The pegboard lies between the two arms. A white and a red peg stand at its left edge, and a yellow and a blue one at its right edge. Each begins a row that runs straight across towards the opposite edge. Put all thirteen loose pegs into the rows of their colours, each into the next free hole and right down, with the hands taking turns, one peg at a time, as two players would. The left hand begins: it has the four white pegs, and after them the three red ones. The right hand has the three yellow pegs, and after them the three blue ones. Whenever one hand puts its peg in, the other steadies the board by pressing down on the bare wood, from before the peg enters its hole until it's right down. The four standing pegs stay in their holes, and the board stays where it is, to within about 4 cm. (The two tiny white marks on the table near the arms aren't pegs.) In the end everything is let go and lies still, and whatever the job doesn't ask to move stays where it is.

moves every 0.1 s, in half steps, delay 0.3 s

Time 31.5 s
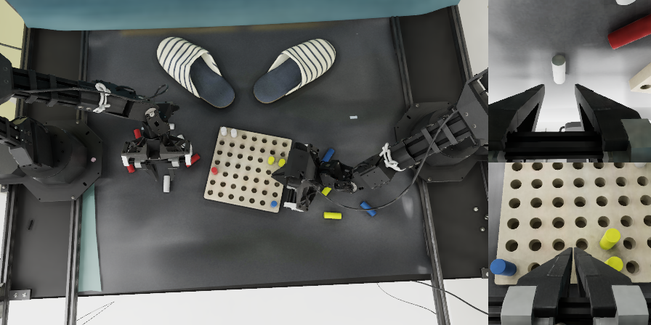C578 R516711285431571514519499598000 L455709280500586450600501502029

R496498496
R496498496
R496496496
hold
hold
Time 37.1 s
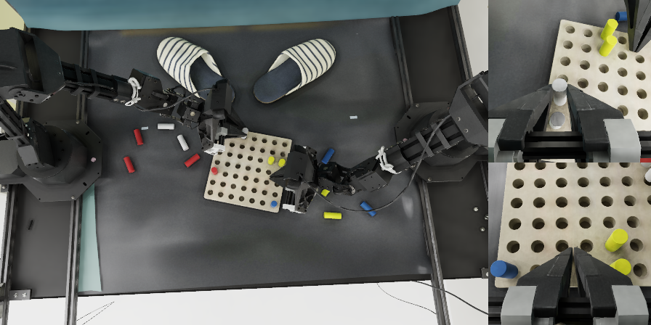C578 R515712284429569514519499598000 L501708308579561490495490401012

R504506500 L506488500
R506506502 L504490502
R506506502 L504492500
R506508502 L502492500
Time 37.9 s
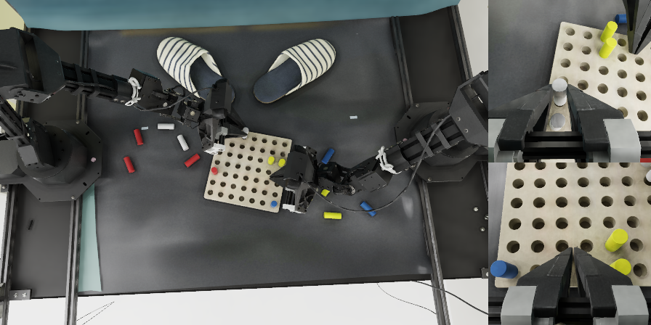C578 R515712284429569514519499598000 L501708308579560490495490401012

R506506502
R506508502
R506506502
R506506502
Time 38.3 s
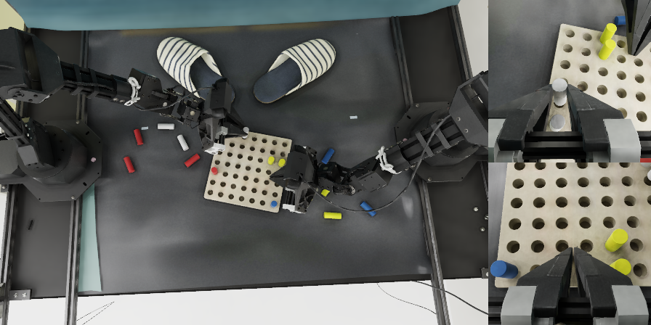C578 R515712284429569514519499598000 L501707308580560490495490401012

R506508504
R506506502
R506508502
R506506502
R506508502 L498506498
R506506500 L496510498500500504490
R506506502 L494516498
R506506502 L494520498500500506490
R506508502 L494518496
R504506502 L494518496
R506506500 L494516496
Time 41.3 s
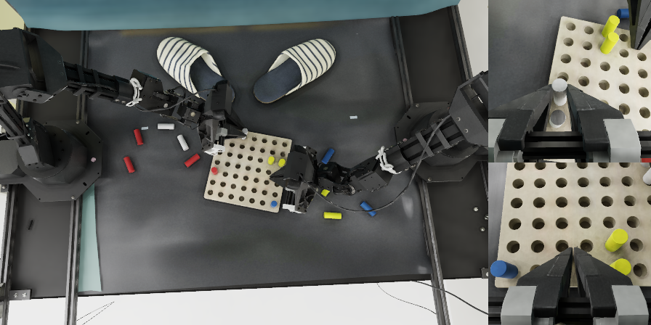C578 R515712284429569514519499598000 L501709308578562490496490401012

R506506500 L500510496494500500490
R506508502 L500504496
R506506502
R506506502
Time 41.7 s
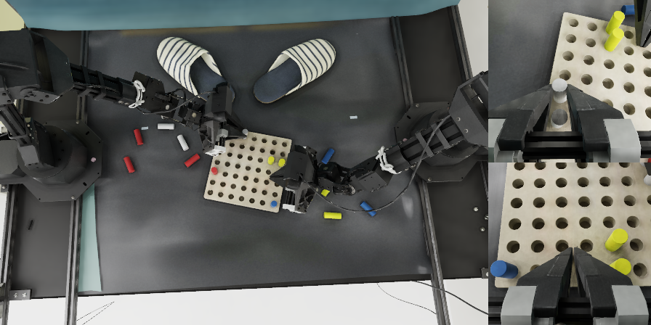C578 R515712284429569514519499598000 L501712308578561491497490401012

R506506500
R506506502
R506506502
R506506502
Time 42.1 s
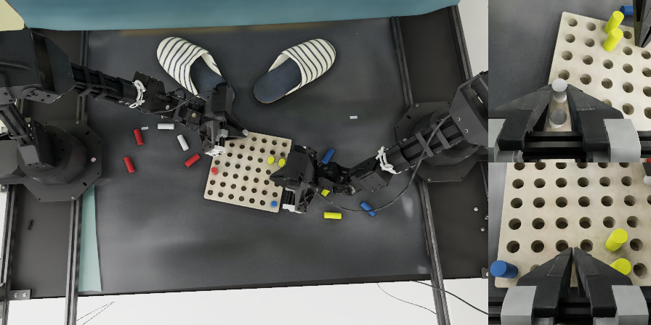C578 R515712284429569514519499598000 L501712308579561490497489401012

R506506502
R506508500
R506506502
R506506500
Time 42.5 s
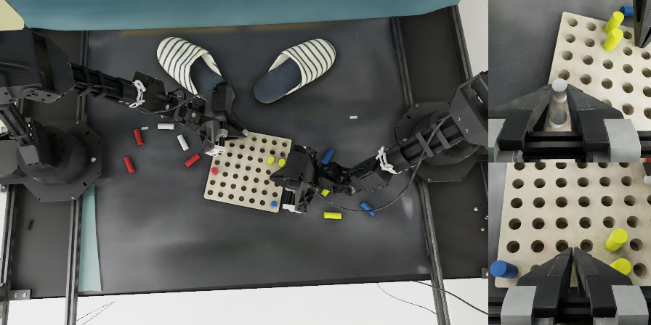C578 R515712284429569514519499598000 L501712308579561490497488401012

R506506502 L500502502500500500518
R506506502 L500502502500500500518
R506506502 L502500500502500500514
R504506500 L502494502
R506506502 L502494502
R506506502 L502494500
R506506502 L502492500
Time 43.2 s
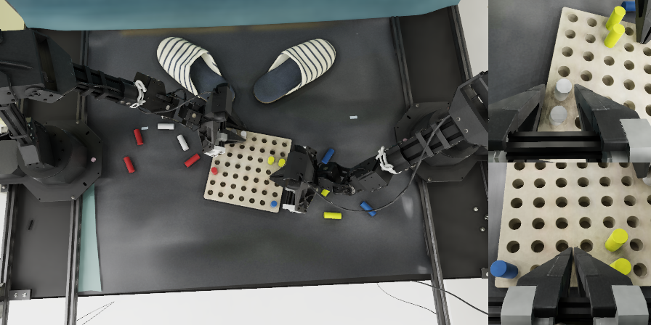C578 R515712284429569514519499598000 L500713308578562490497488401028

R506486500500500500500 L502482500
R506466500 L504470498
R508440499492498501500 L502456500
R508424493484496503500 L504448500
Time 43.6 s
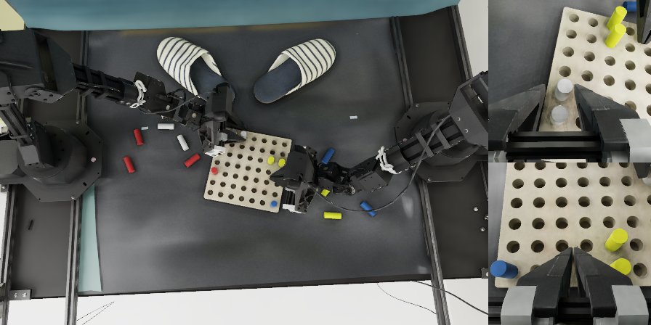C578 R515712284429569514519499598000 L500713308578562491497489401028

R519444485468492496514 L500456498502502498500
R527468484457490489507 L496468496504504498500
R541486479447486477505 L489482487506508500496
R552490471442482466500 L479492483508508504500
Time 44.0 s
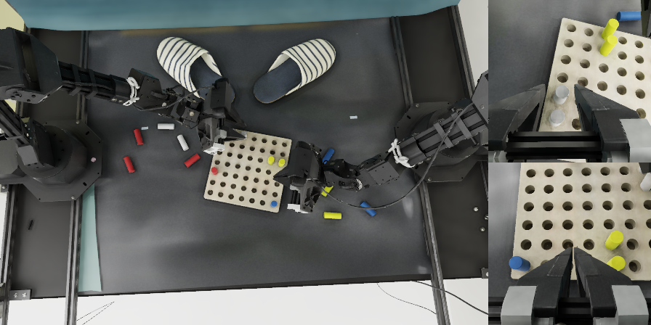C578 R517705282430571508516505599001 L500707308578562491497488401028

R548488463446482461506 L471498478508510504492
R540492476464486464506 L481498485506506504495
R546492475471480456500 L481496485506508502500
R552490469476474440506 L475498482508510503495
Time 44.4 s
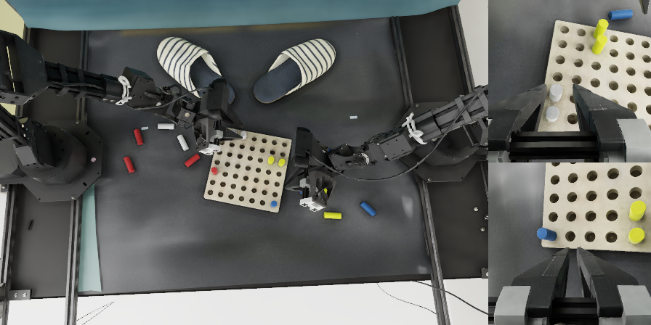C578 R525704277443579478511535593007 L498704306577563490493492401024

R554488465481472427506 L469498478510512505495
R558490466501466418508 L471498476510510505492
R560490466517460415506 L473500478510510505494
R556492467537458422508 L481504485506506502495
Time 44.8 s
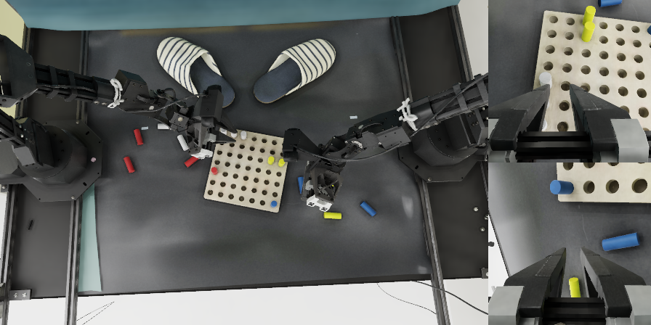C578 R535705270475586456516549586014 L494704303575565488488496401017

R556494467547456429506 L489506491504504502500
R540500474545462449506 L494520498
R529508480540470464500 L496530500
R513516489525482482500 L496540500498500504493
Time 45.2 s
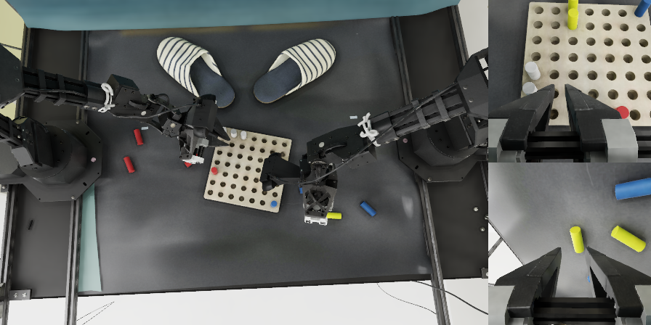C578 R546706264530590467519528594024 L490704300573567487482501402008

R502520494512490493500 L496546500498498504493
R496516498 L496540500
R494508498 L496530500
R494500496 L496520498
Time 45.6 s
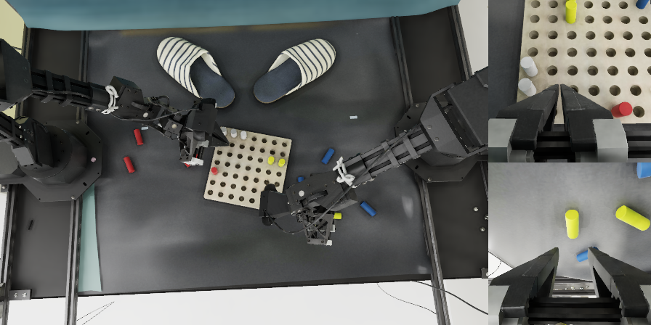C578 R553710261553584494506503600028 L489708300573567487481502402000

R494494496 L496514498
R496492496 L496510498
R496490496 L496510498
R494492496 L496510498
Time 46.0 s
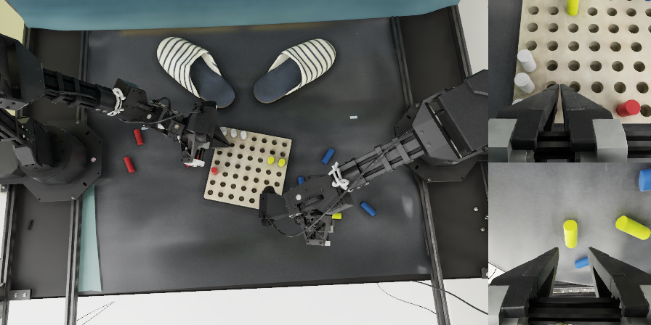C578 R552713262554584495506502600028 L489711300573567488482502402000

R496492496 L496510498
R496490496 L496506498
R496492498 L498506498
R496492498
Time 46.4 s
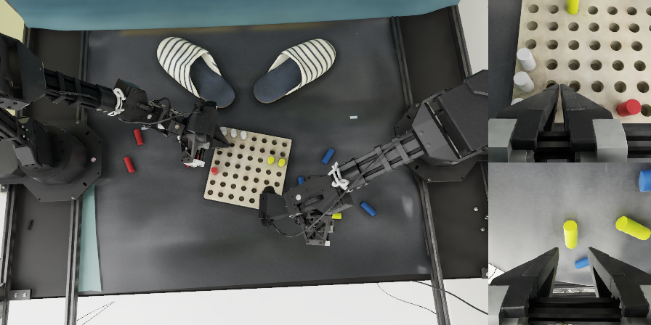C578 R552713262554584495506502600028 L489712300572568488482501402000

R498494498
R498496498
R500496500
hold
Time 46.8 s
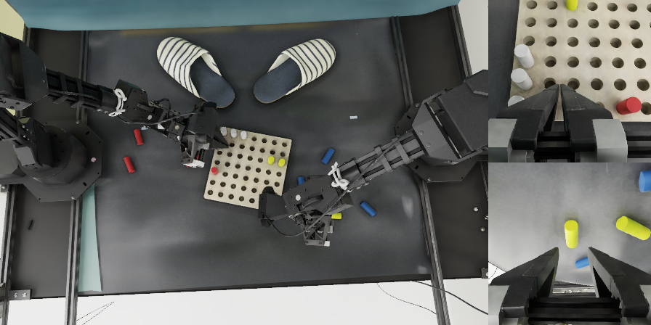C578 R552712261554584495506502600028 L489713300572568488482501402000

hold
hold
hold
R502514498
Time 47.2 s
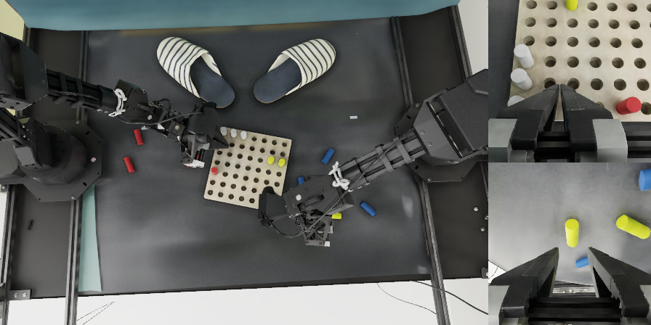C578 R552712261553585495506502600028 L489713300572568487482501402000

R502524498498500498500
R504532498
R508542501
R508538503
R508534504
R512528505502498494500
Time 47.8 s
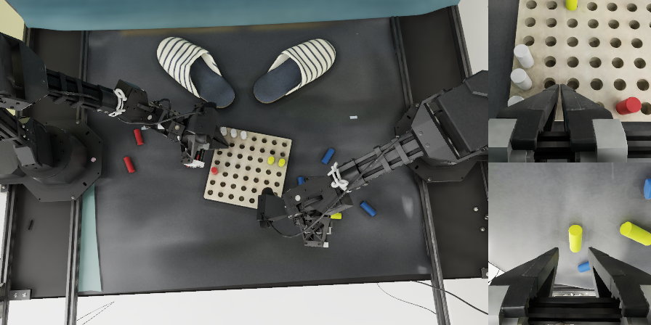C578 R551714260552585494506504600028 L489713300572568487482501402000

R512524505502498494500
R512520505502498494494
R512516505502498496494
R510514505
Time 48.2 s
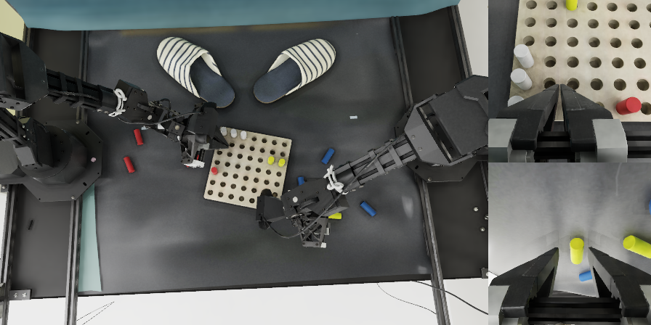C578 R551717260552585494506504600028 L489713300572568487482501402000

R510514505
R512514505
R508510504
R508508504500500496494
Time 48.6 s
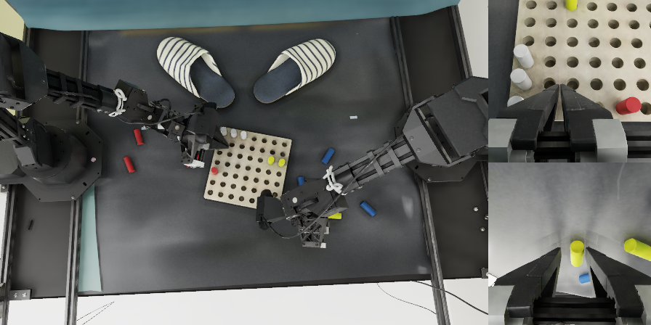C578 R551718260552585494506504600023 L489713300572568487482501402000

R502504502500500498494
hold
hold
hold
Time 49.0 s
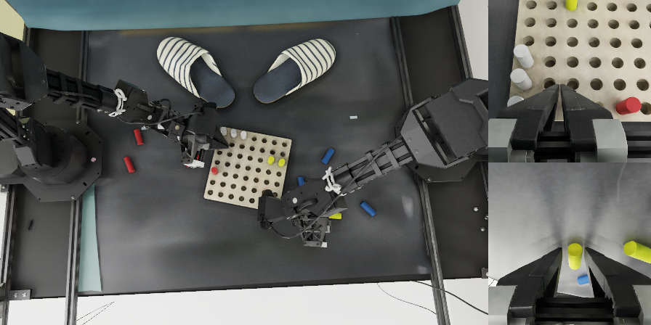C578 R552719261554584495505503600020 L489713300572568487482501402000

hold
R500502500500500500481
R500500502500500500482
R500500500500502500489
R500500500500502500489
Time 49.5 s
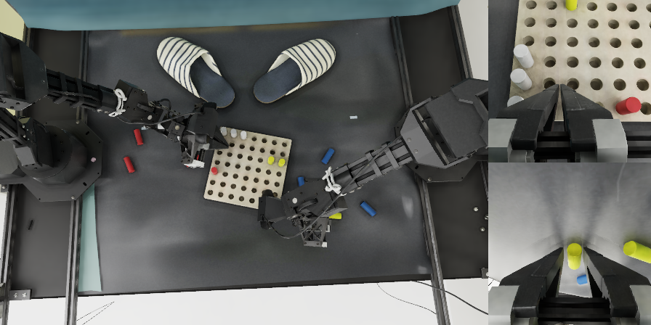C578 R552719261554584495505503600015 L489713300572568487482501402000

R500500500500502500489
R500476500
R500452500
R488414507489506509490 L498502500
R473388512479510523490
R446386531461520550490 L498504500
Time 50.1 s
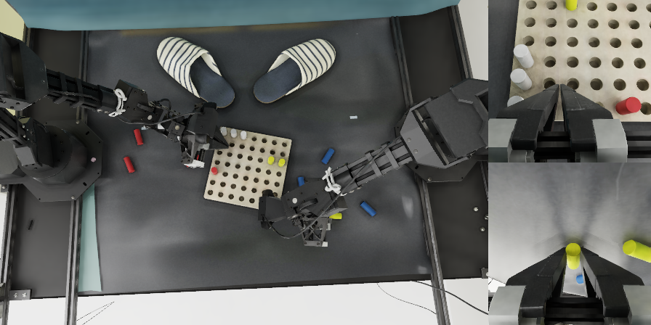C578 R553718261555583495505502600011 L489713300572568487482501402000

R429396548449526571490 L496508500
R406432562454530595490 L496510500
R395464572463532610490 L496510500
R391484577487528613490 L496510500
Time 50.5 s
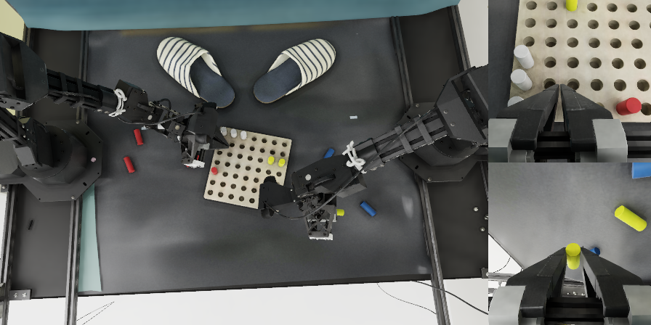C578 R548703263539589479508519598011 L489713300572568487482501402000

R389486583507528611490 L496510500
R391484581532524600490 L494510500
R392486587548526589490 L496508500
R409484568550522569490 L494510500
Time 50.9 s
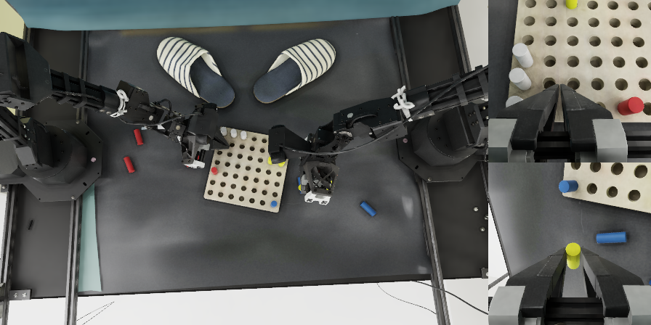C578 R530697275475589461501541591011 L489714300572568487482501402000

R443490542540514541490 L492510499
R447496541544514533490 L492512499
R456502537539516524490 L492510501
R460500530535514522490 L490512499
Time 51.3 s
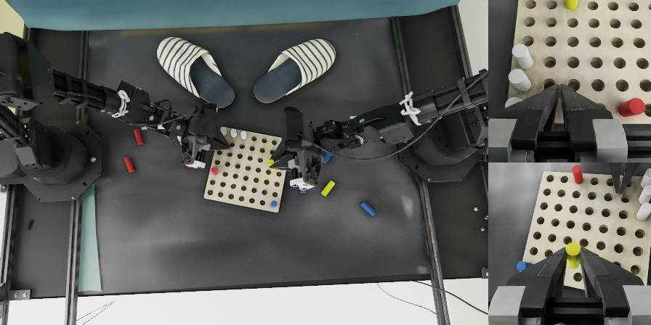C578 R513694289431571488497514599011 L490714300573567487482501402000

R475508512519508513490 L490512501
R488520501510504507490 L492512501
R496534494 L492512501
R503544492500498502490 L492510499
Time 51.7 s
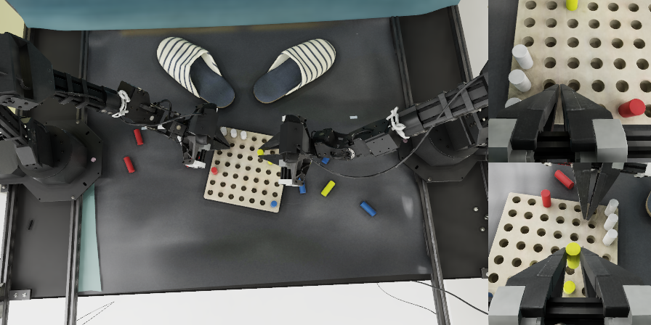C578 R507695296423563509505491599011 L490714300573567487482501402000

R504538492 L490514499
R502526494 L492510499
R500512494 L490512499
R498502494 L492510499
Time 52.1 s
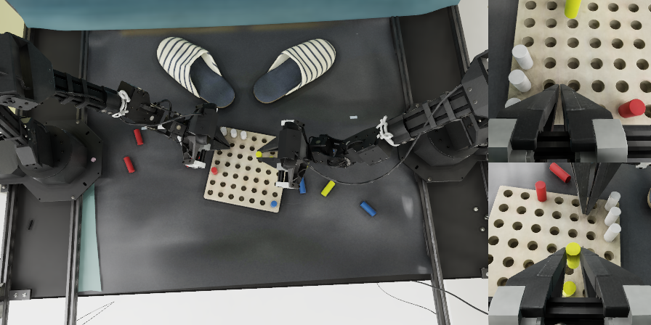C578 R507702296422562512507489599011 L490714300573567487482501402000

R500498494 L490512501
R498498494 L490510501
R498496496 L490512501
R498498496 L492510501
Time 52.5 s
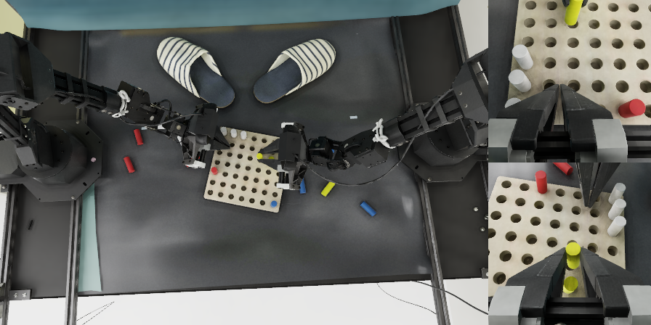C578 R508705296422562511506489599011 L490714300573567487482501402000

L490512499
L490512499
L492510499
L490512499
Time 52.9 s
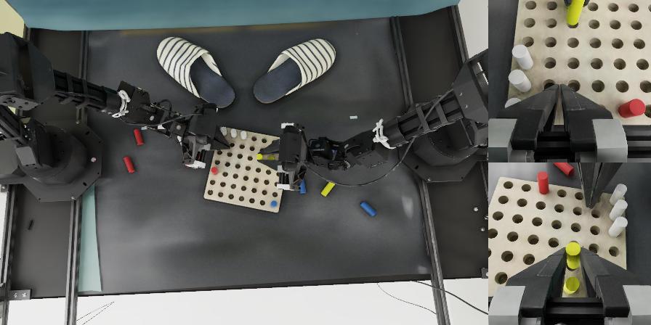C578 R507704295422561511505489599011 L490714300573567487482501402000

R502506500500500496490 L490512501
R506512502 L492510501
R506516502500500494490 L492510501
R504518502502500494490 L492510499
R502512502 L492510499
R500506502 L492510501
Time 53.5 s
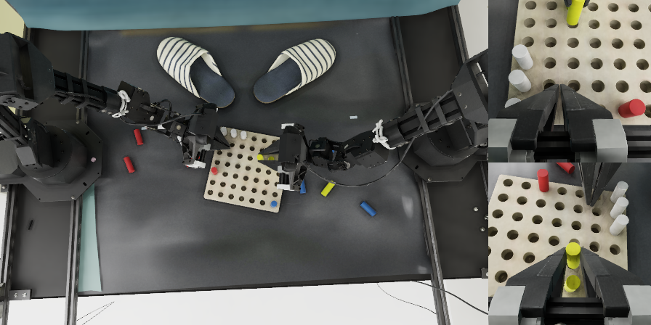C578 R508705295422562511505489599011 L490714300573567487482501402000

R500506500 L492510501
R502506502 L490512501
R500504500 L492510499
R502506502 L490512499
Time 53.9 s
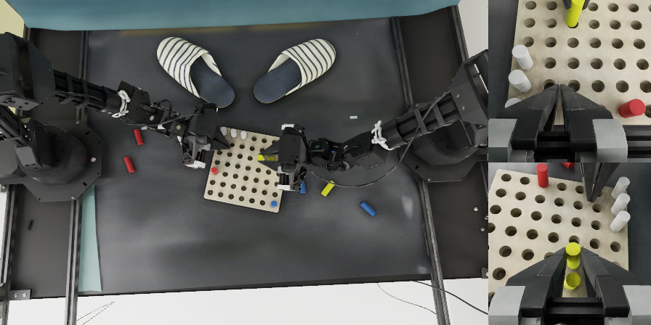C578 R508706295423563512505488599011 L490714300573567487482501402000

R502506500 L492510501
R500504502 L492510501
R500508496498498498490 L492510501
R499510492496494500490 L492510501
R498514494 L492510499
R500516496500496500490 L492510499
R502514500504500498490 L490512499
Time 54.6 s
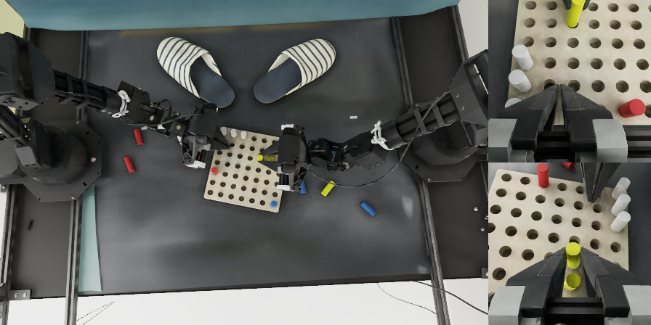C578 R508707295423563511505488599011 L490714300573567487482501402000

R504512504 L492510501
R502506504 L492510501
R502504504 L490512501
R502506504 L492510501
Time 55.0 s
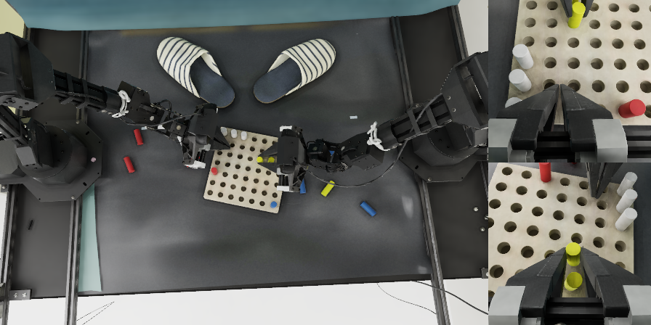C578 R508709294423563510503488599011 L490714300573567487482501402000

R504506504 L490510501
R504506504 L490510501
R502506504 L490512501
R502506504 L492510499
R504506504 L492510499
R504506504 L490510501
R504506504500502498518 L492510501
R504506504500502498518 L492510501
R502504504500500498513 L490512499
L490512501
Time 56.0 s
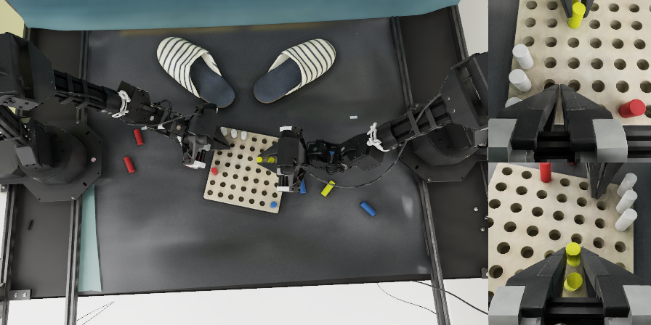C578 R508709295423563510503488599013 L490714300573567487482501402000

R500498504 L492510501
R498496502 L490512501
R500496502 L492510501
R500484502 L492490501
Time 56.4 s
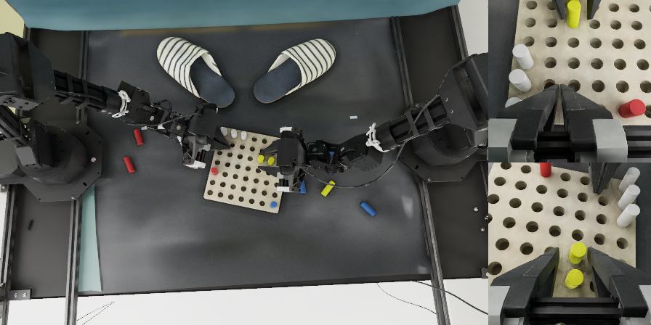C578 R508711294424564510503488599027 L490714300573567487482501402000

R500474502 L492470499500500502500
R498456502 L488448503508502501500
R498444502 L490430503518504497500
R500454496498504502500 L478448505538510506514
R503468490494508502500 L470472502555514516507
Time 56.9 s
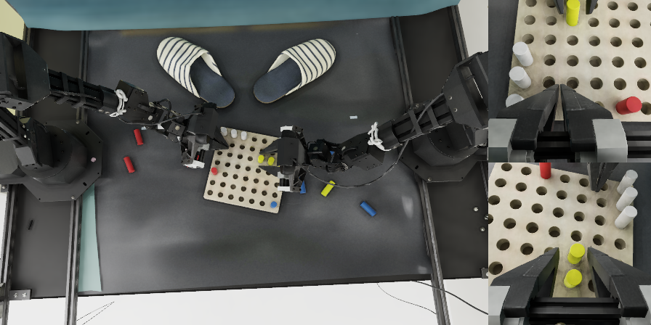C578 R508709295424564510503487599027 L489712300572568487482501402000

R509482477492510499495 L456490501570522530507
R515486459488510499495 L448494503576524541500
R517486451486512497491 L444494504573528553508
R519488451486514497493 L445490509568526560506
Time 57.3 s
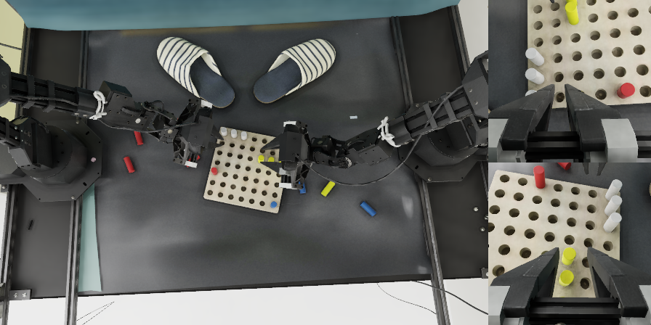C578 R510703296425565513506488599026 L484706301567575501474524407008

R515486453486514497491 L445486507558524572509
R513486455486512499494 L446488505549524581506
R506488464488508499493 L446494505534520588509
R500492474492504501495 L448496503526516590506
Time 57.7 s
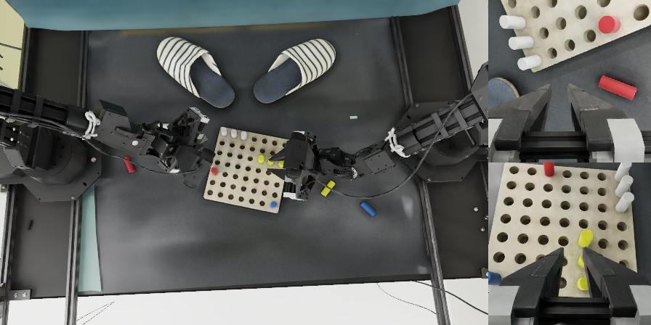C578 R514704290429569515514493599016 L472706304540588527443547433016

R495502484496502502495 L460504503515508577507
R491514485 L470512500506504563505
R493528486498498502495 L484520499502500538500
R493534486 L494526500501500518500
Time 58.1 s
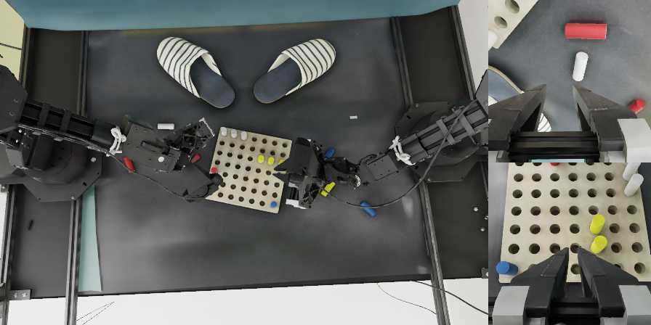C578 R517704286431571515520498598006 L461704306496590544415520451027

R493526486 L500520502502500506500
R497520488 L504512504
R497508490 L506502504
R499504490 L506498504
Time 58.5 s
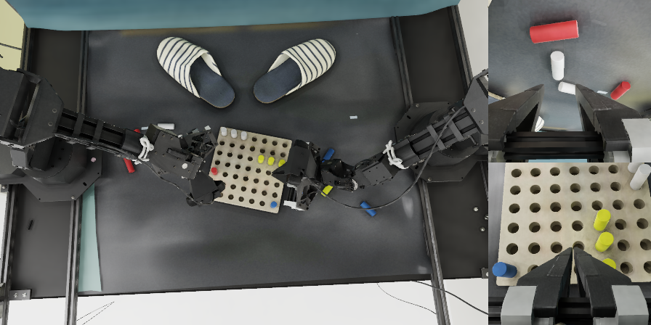C578 R516709286431571515521499598000 L458708305476586545412500453030

R499502490 L504496504
R499502490 L504496504
R499502490 L502496502
R499502490 L502496502
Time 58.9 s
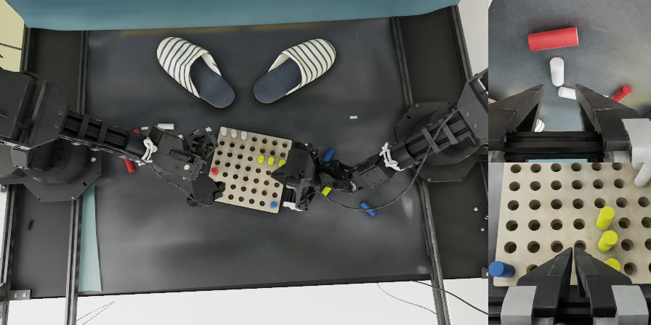C578 R516710285431571515520499598000 L458709305476586545411500454030

R499498492 L502496504
R496498494
R496498496
hold
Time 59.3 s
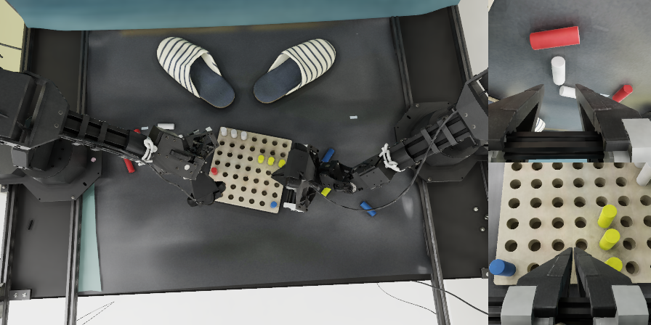C578 R516711285431571514519499598000 L458709305476586546411500454030

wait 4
L500512500
L502524500
L500536502
L494540502
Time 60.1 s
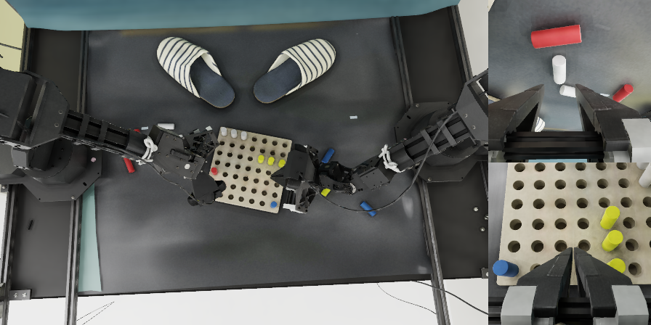C578 R516711284431571514519499598000 L458709305476586546412500453030

L492536501
L488530501502502506500
L488524501502502506500
L488520501
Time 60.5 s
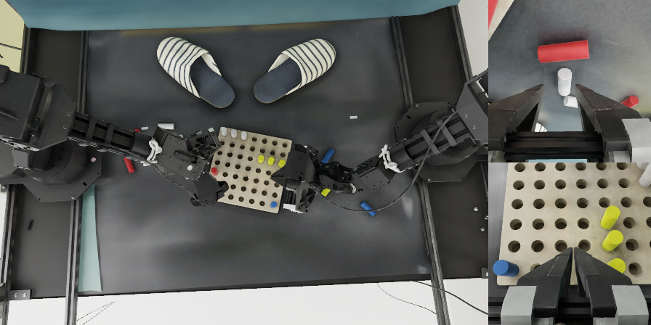C578 R516711284431571514519499598000 L460713305478586545412502453030

L488516501500500504494
L488512499500502504494
L486510501
L486510501
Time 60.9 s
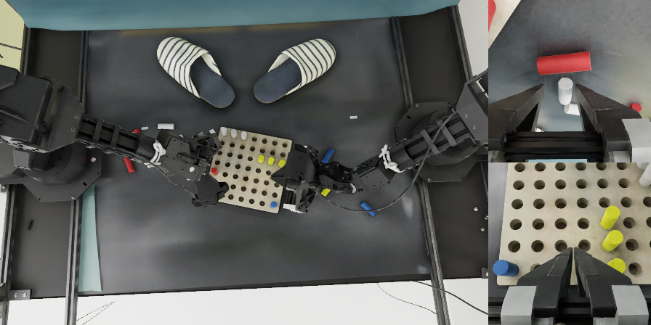C578 R516711284431571514519499598000 L460716306478586546412502453029

L488510501
L490506499
L494504500500500502494
L494504500500500502494
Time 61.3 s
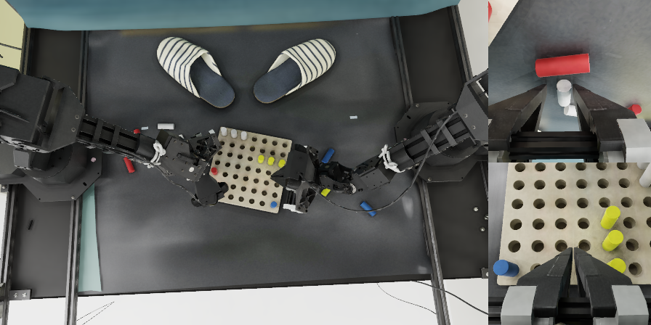C578 R516711284431571514519499598000 L460716306477586546411501454025

L496504500
L498504498
L498504498
L496504498
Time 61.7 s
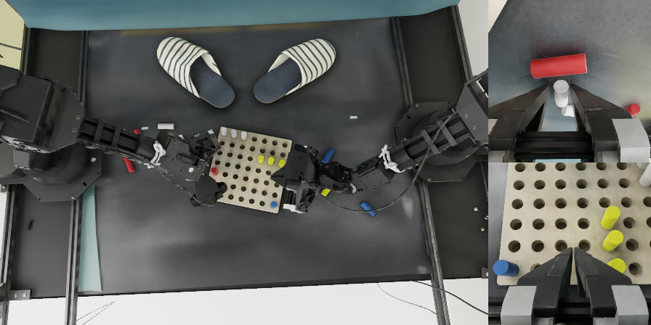C578 R516711284431571514519499598000 L459716306477586546411501454020

L498504498500500502481
L498504498500500502481
L498502498500500500490
L498502498500500500490
L498502498500500500490
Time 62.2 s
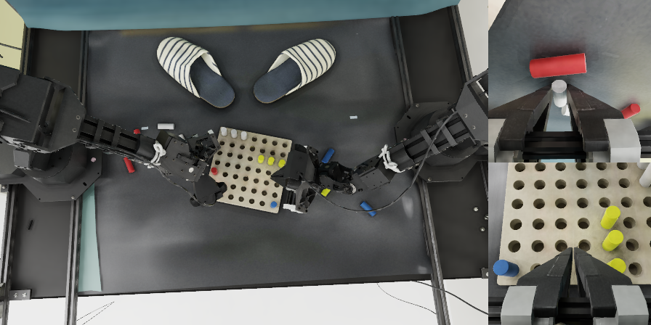C578 R516711284431571514519499598000 L459716306476585546411501454012

L500478498
R500500502 L500452498
R502502500 L512416499501498484490
R502504500 L530386500502496466490
R504506500 L556384502498488436490
R502506500 L574396505496480412490
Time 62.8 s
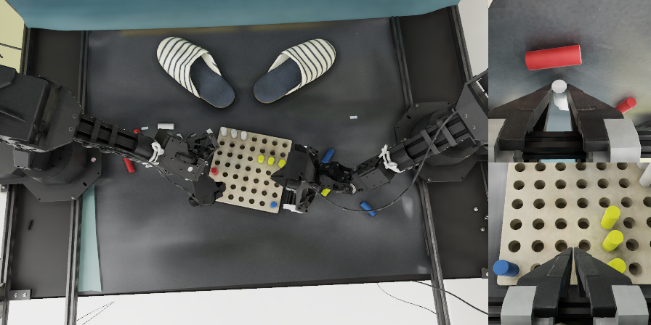C578 R516711284431571514519499598000 L458713306476585546412500453012

R502508502 L596432506483472395490
R504510500 L610462509471468386490
R502508502 L616480511453464393490
R504510500 L616482509440466400490
